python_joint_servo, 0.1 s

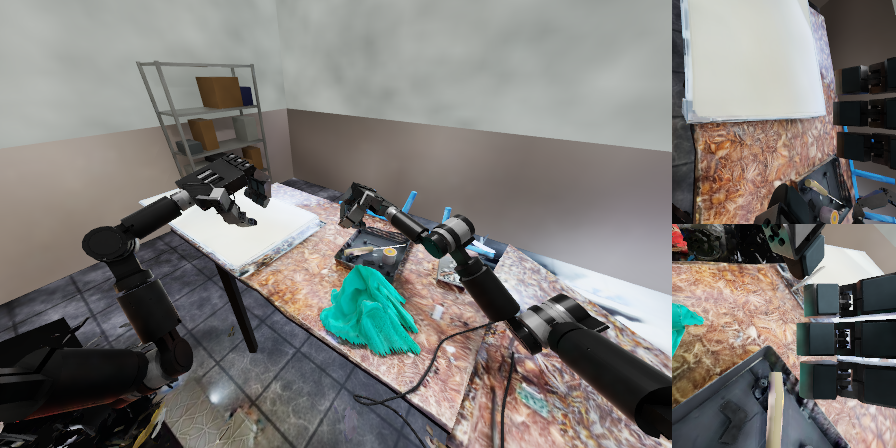R joints 154 -63 -126 -77 23 34 46, 652 -21 189, -21 52 -83, -96 5 27, 1, tips -112 -74 123, -87 -84 115, -60 -96 112, -38 -113 105. L joints -115 -79 -130 124 -66 -77 -133, 580 223 273, 23 -12 -97, 97 -1 23, 57, tips -112 61 134, -119 125 132, -94 144 134, -70 162 126. Torso joints 179. Base. Camera 34 1 600, 83 0 -55, 0 -100 0
right.servo_j([2.680, -1.092, -2.201, -1.339, 0.401, 0.598, 0.801])
right.gripper.move(0.001)
right.move_thumb(-0.112, -0.074, 0.123)
right.move_index(-0.087, -0.084, 0.115)
right.move_middle(-0.060, -0.096, 0.112)
right.move_ring(-0.038, -0.113, 0.105)
left.servo_j([-2.010, -1.380, -2.273, 2.165, -1.152, -1.340, -2.324])
left.gripper.move(0.057)
left.move_thumb(-0.112, 0.061, 0.134)
left.move_index(-0.119, 0.125, 0.132)
left.move_middle(-0.094, 0.144, 0.134)
left.move_ring(-0.070, 0.162, 0.126)
torso.move(0.179)
base.move(0.000, 0.000, 0.000)

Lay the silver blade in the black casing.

right.servo_j([2.779, -0.986, -2.365, -1.270, 0.761, 0.447, 0.492])
right.gripper.move(0.000)
right.move_thumb(-0.113, -0.073, 0.124)
right.move_ring(-0.038, -0.113, 0.104)
left.gripper.move(0.056)
left.move_ring(-0.069, 0.162, 0.126)
